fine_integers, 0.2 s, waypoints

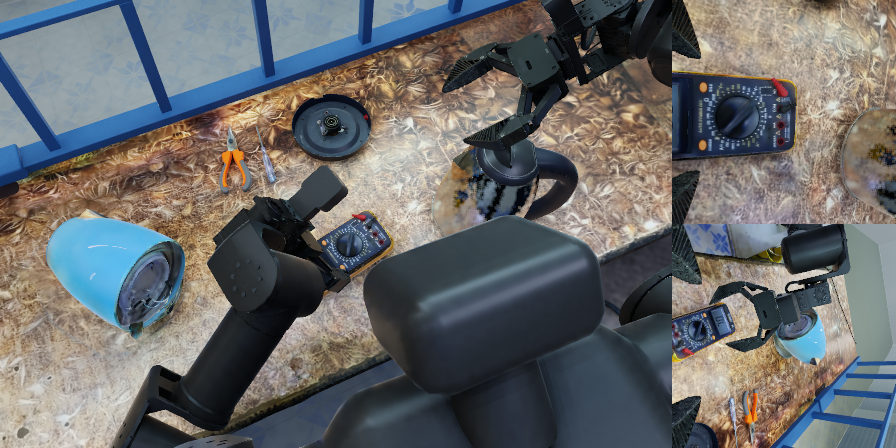R 413 -175 283, 9 85 -51, 99 -15 -8, 95. L 388 0 44, 14 -51 -85, -97 -24 -1, 95. Camera -31 147 951, 45 -17 -88, -35 -94 0
41281,-17485,28277,-17435,-14305,-9095,9460,38762,-11,4350,21599,-16899,6205,9460

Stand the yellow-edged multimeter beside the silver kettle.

41287,-17496,28298,-17437,-14305,-9083,9460,38866,-1346,1820,21615,-16829,6103,9447
